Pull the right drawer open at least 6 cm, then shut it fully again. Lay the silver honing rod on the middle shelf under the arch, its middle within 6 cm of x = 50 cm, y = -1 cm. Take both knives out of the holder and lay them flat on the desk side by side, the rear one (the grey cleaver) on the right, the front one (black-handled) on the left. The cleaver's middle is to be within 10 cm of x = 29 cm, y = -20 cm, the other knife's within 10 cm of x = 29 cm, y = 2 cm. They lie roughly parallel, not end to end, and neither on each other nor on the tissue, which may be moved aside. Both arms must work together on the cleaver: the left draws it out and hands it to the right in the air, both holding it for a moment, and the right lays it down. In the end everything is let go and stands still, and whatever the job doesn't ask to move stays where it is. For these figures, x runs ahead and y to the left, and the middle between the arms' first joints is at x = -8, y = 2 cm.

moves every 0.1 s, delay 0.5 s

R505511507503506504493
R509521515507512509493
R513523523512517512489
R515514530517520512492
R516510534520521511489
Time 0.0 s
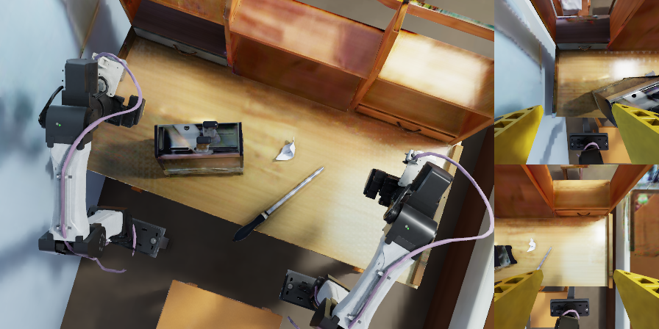C580 R582802294516589544594500466094 L428799345515587547595501468095

R517512535521521512492
R517517534520522514489
R518517533520522514493
R518518534520522515489
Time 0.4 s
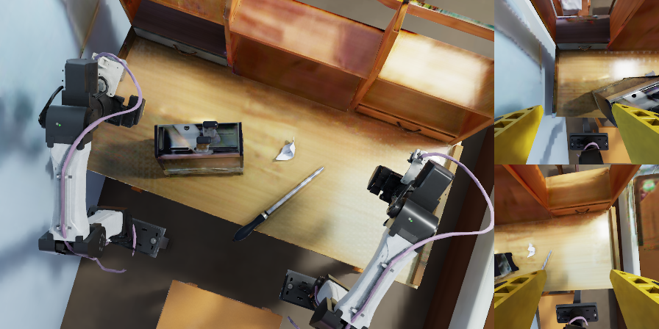C580 R586811298514588544588510453080 L428799345515587547595501468095

R519520534519522515492
R520522535518522515489
R521522534518522515493
R521521534519522515489
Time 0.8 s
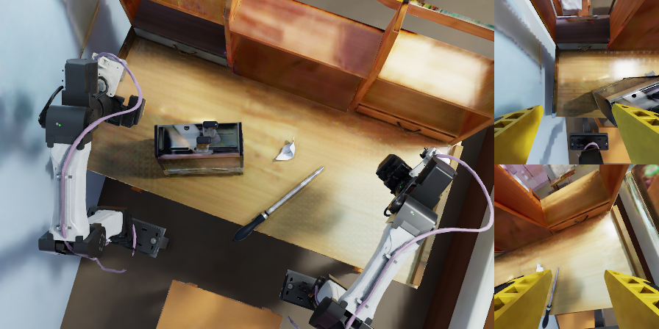C580 R590820305515583554573527438067 L428799345515587547595501468095

R521521533519522515492
R521520533519522515489
R522520533519522515492
R522520532519522515489
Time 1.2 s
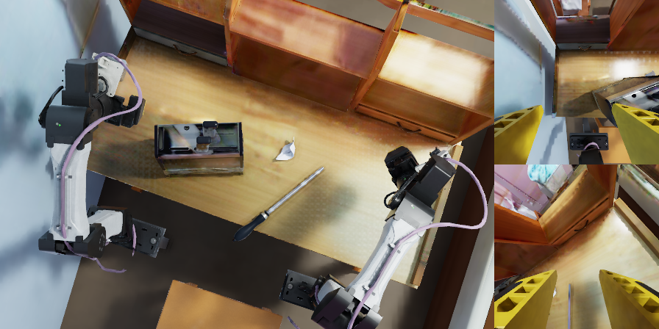C580 R595830313516578560552545428053 L428799345515587547595501468095

R521520532519522515492
R519520532518522514495
R518520532518522514500
R517522532517522514500
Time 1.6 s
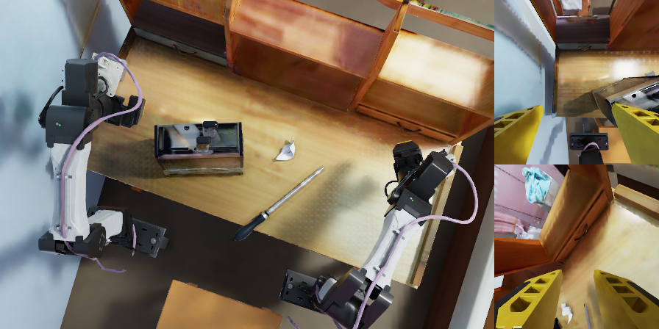C580 R600841321518573566527561425038 L428799345515587547595501468095

R513523531516521513500
R510514524513516509500
R508511521509511505500
R509508518507507502500
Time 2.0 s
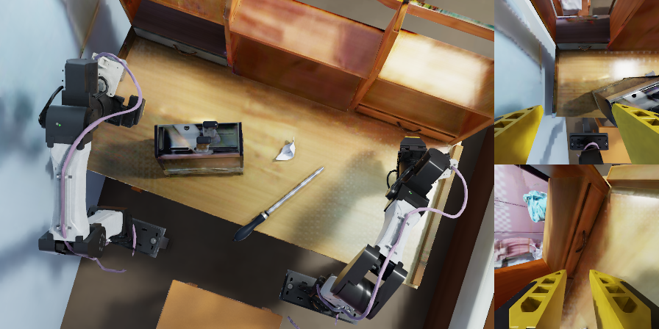C580 R605852328522567570500572431030 L428799345515587547595501468095

R507511518505505501500
R506507515504503500500
R506502515503502499500
R507498515503501498500
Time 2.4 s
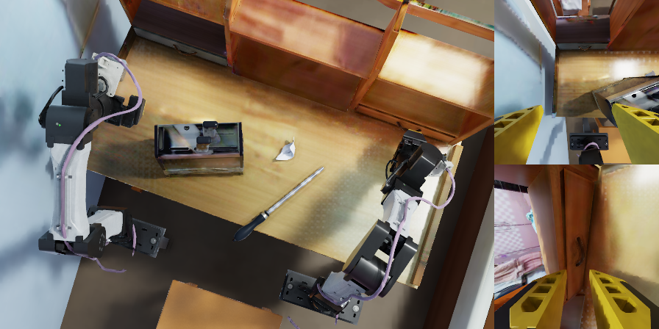C580 R607861334526564573479577440030 L428799345515587547595501468095

R506499515502500497500
R505502513
R503504512
R504504512501499498500
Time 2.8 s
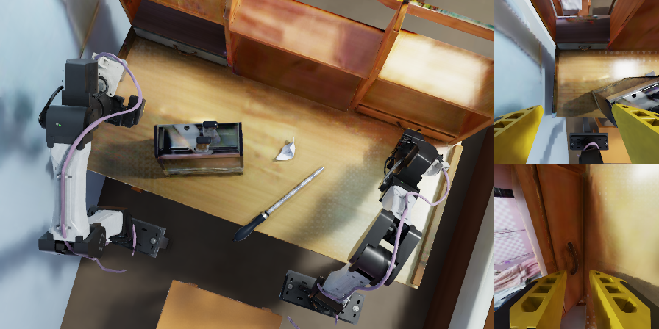C580 R607867336526564572475577441030 L428799345515587547595501468095

R504503512
R504500511
R503497510
R503495509501499497500
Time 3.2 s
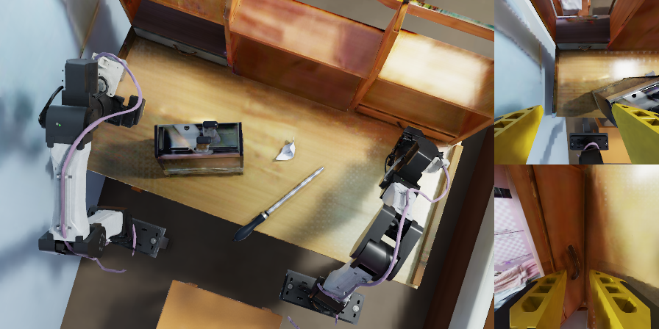C580 R608869338526564572475577441030 L428799345515587547595501468095

R503495509501499497500
R503495509
R502497507
R502498505
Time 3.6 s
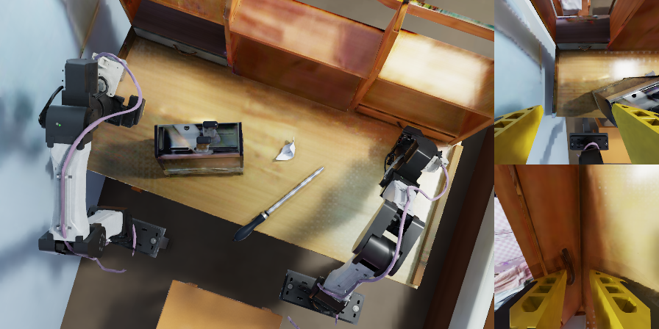C580 R608871339526565572474576441030 L428799345515587547595501468095

R501500502
hold
hold
R501499502
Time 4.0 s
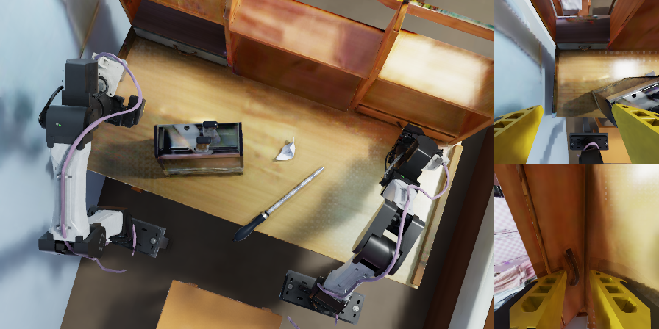C580 R609870341527563573475577441030 L428799345515587547595501468095

R501498502
R500498502
R500498502
R500498502
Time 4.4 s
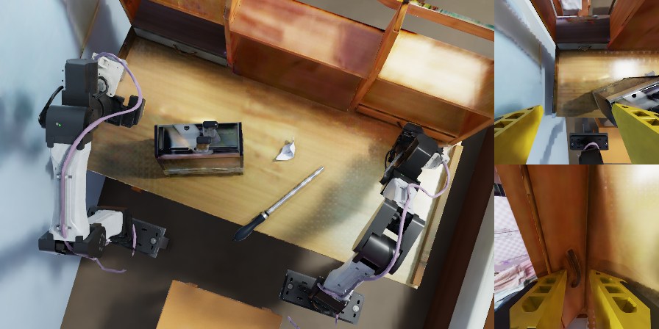C580 R609870341527564572477577441030 L428799345515587547595501468095

R500498502
R500498502
R501501503502500500483
R502505505502500500483
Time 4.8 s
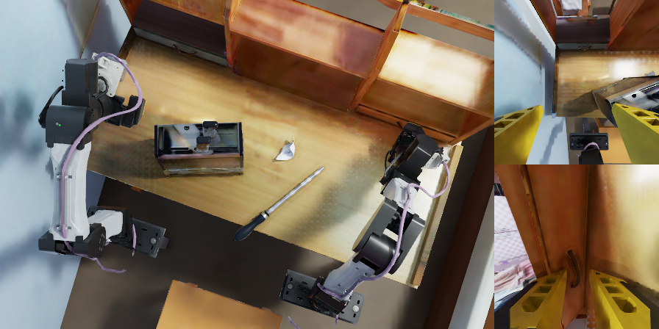C580 R609870341527564572477577440030 L428799345515587547595501468095

R501506503501500500491
R501505500
R501500500501501501487
R501499499501501500487
R500501498501501501493
R500501498501501502493
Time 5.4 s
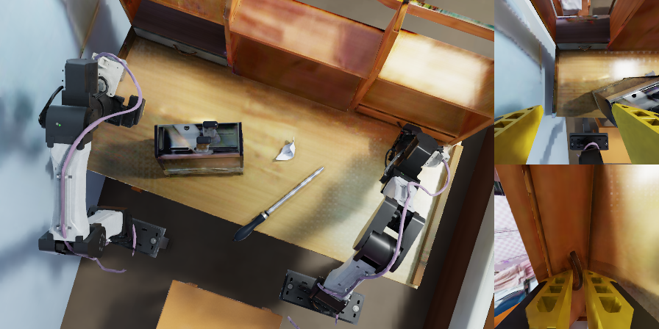C580 R609872342527563572477577441013 L428799345515587547595501468095

R500501498501502502493
R496501487501502502493
R492501475501502502493
R492502476501502503493
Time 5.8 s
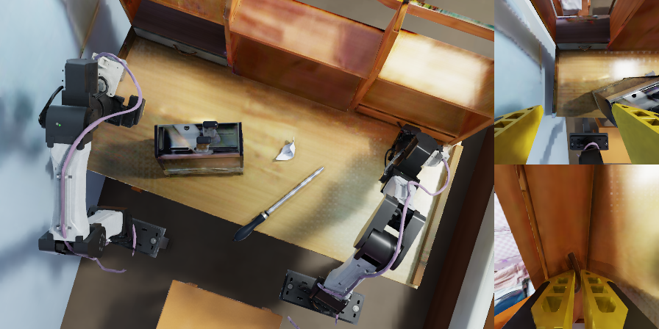C580 R610871343527563573479578441007 L428799345515587547595501468095

R489502469499502504493
R488502470499502505493
R487502467499502505493
R489502474499502505493
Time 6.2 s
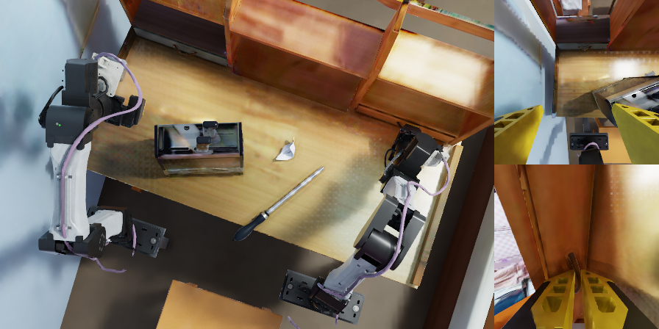C580 R609871342528561574481579442007 L428799345515587547595501468095

R490502477499501505493
R490502479499501505493
R490502478499501505493
R490502478499501505493
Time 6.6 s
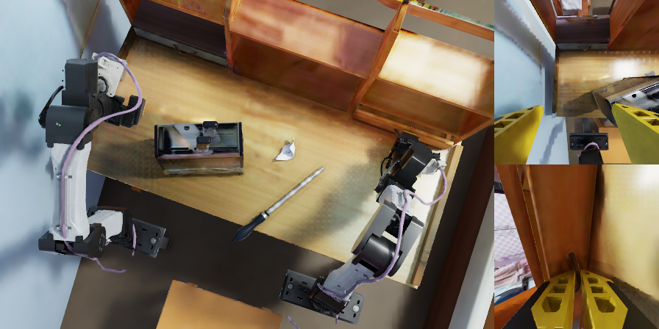C580 R607871336529561574482579442007 L428799345515587547595501468095

R490502479499501505493
R490502479499501505493
R490502480499501505493
R491501482499501505493
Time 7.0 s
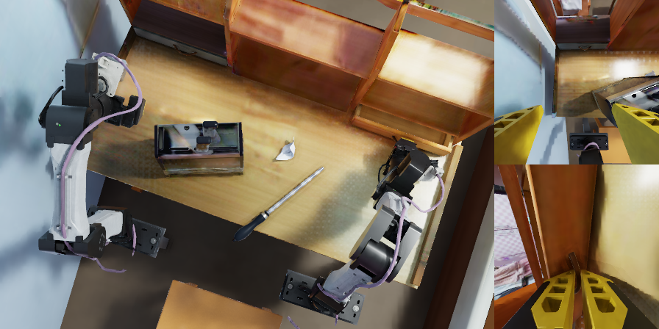C580 R606871332529561574482579442007 L428799345515587547595501468095

R492501485499501505493
R493501487499501506493
R493501488499501506493
R493501488499501506493
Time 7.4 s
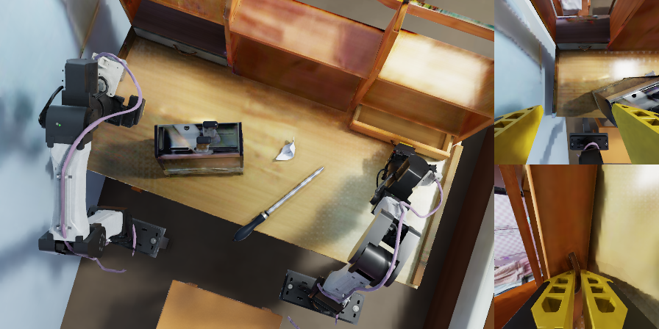C580 R605871329529561574482579442007 L428799345515587547595501468095

R494501489499501505493
R495501493500501505493
R496501497500501505493
R497501499501501505493
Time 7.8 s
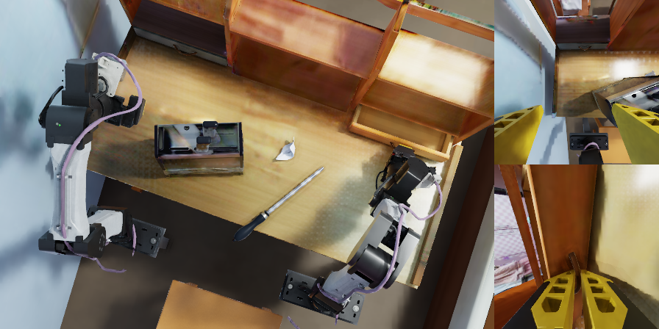C580 R604871328530561573482579442007 L428799345515587547595501468095

R497501500501501504493
R498501500501501504493
R498501501501501504493
R498501501501501504493
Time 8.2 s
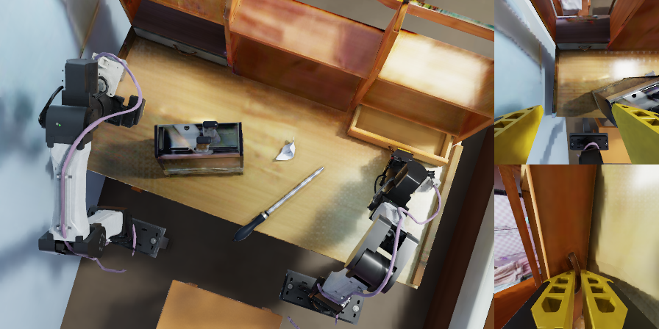C580 R603871325529562572481578440007 L428799345515587547595501468095

R498501501501501503493
R498501501501501503493
R498501501
R498501501
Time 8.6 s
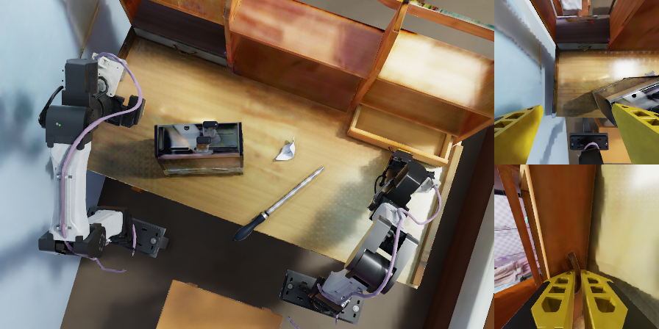C580 R603871325529563572480578440007 L428799345515587547595501468095

hold
hold
R504500515
R509500526
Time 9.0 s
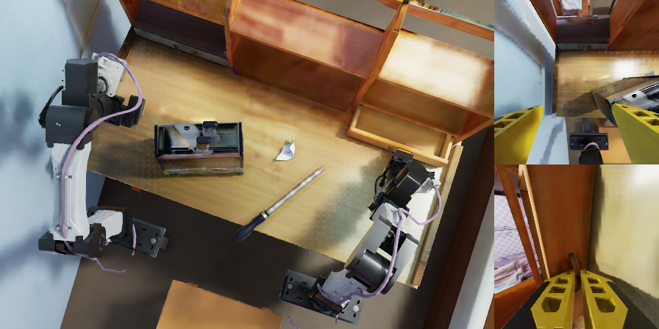C580 R603871325528563572479578441007 L428799345515587547595501468095

R511500529
R513500531
R512500527
R512500526
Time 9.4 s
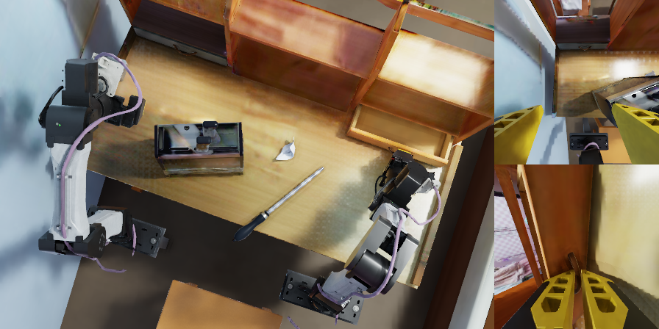C580 R603871325528563572478578441008 L428799345515587547595501468095

R510500523
R509500520
R508500515
R508500514501500497492
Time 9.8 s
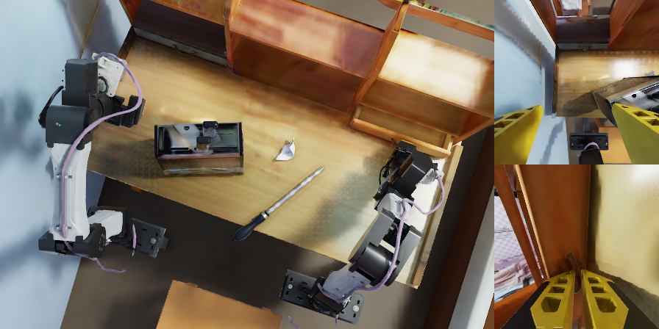C580 R606871333526564572476577441008 L428799345515587547595501468095

R508500514501500497492
R508500516501500497492
R508500517501500497492
R508500515501501497492
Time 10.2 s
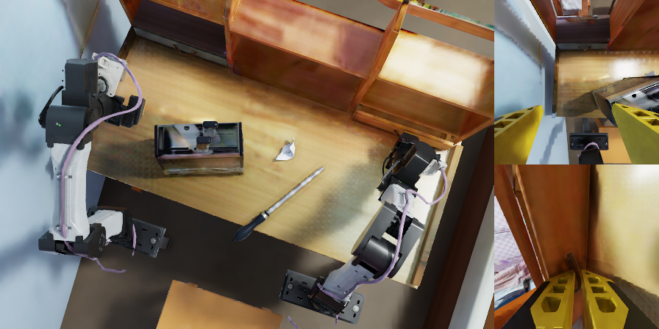C580 R608871338526564572476577441008 L428799345515587547595501468095

R507500512501501497492
R506501510501501497492
R506501508501501497492
R506500508501501496492
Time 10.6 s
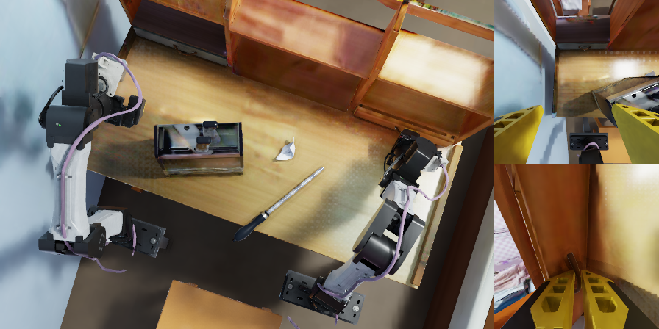C580 R608871340526564572475577441008 L428799345515587547595501468095

R506501508501501496492
R506501508501500496492
R505501507501500497492
R504501504501501497492
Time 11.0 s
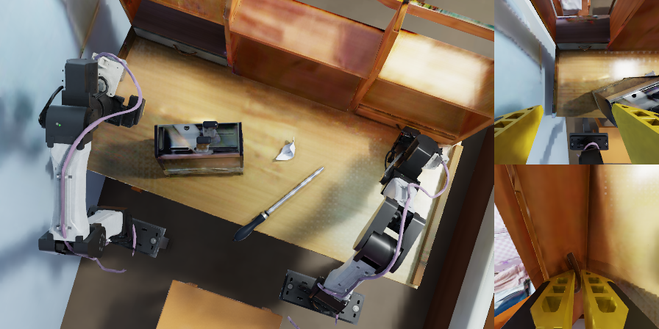C580 R609871341526564572475577441008 L428799345515587547595501468095

R503501502500501497492
R503501501500501497492
R503501501500501497492
R503500501500501497492
R503501501500501497492
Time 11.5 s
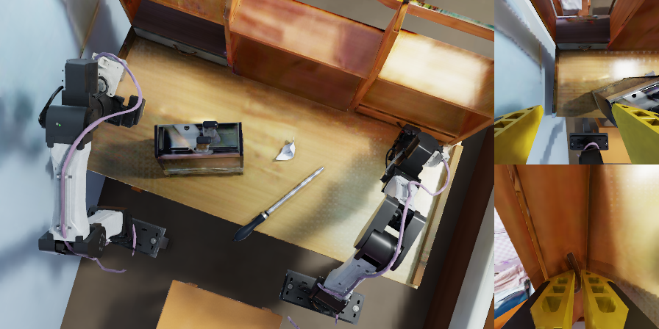C580 R609871343526564573475577441008 L428799345515587547595501468095

R503501501500500497492
R503501501500501497492
R503501501500501497492
R503501501500501497492
R503501501500500497492
R503501499500501497514
R502501498500501497510
R501496496500500496512
R502488496501499494500
R500482492501499493506
R499475488501498493500
R492468481498495490506
R487466474495491487500
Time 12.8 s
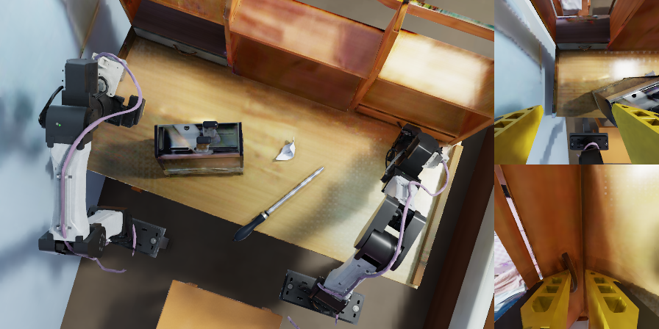C580 R609872342525565572472576441019 L428799345515587547595501468095

R475478470488485485505
R465493470482480485500
R470505475482480485500
R468512472480478485500
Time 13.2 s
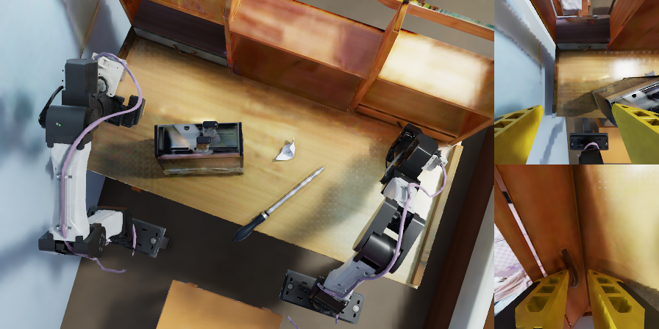C580 R608868341524564573465576446026 L428799345515587547595501468095

R466513469479477484500
R472509472481479484500
R469505472482477483507
R469506470481475483507
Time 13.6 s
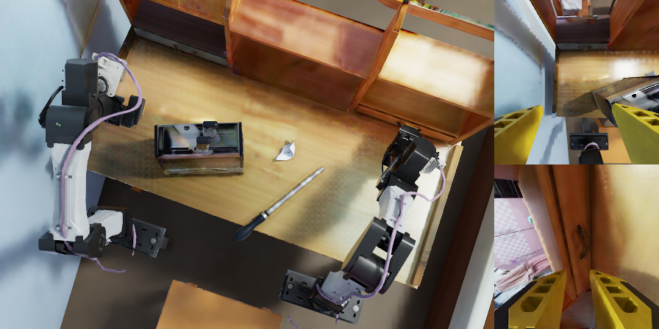C580 R599860337519566572470574440031 L428799345515587547595501468095

R476506472483478483500
R474507470482476483500
R472508468481475483500
R478506470483477484500
